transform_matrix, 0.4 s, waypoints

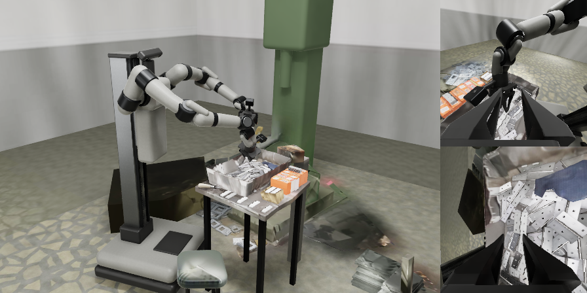R 458 133 97, -24 53 -81, 86 -28 -44, 34. L 430 168 258, 14 -96 -23, -98 -17 9, 36. Camera 985 -1639 832, -34 88 -34, 93 36 0
right matrix: 0.457 0.856 -0.241 0.458 0.801 -0.278 0.530 0.133 0.387 -0.435 -0.813 0.097; gripper: 0.034
left matrix: 0.127 -0.982 0.143 0.430 -0.217 -0.168 -0.962 0.168 0.968 0.091 -0.235 0.258; gripper: 0.036

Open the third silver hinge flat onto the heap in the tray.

right matrix: 0.386 0.921 -0.059 0.474 0.832 -0.319 0.453 0.057 0.398 -0.224 -0.889 0.154; gripper: 0.060
left matrix: 0.127 -0.982 0.143 0.430 -0.218 -0.168 -0.961 0.168 0.968 0.091 -0.235 0.258
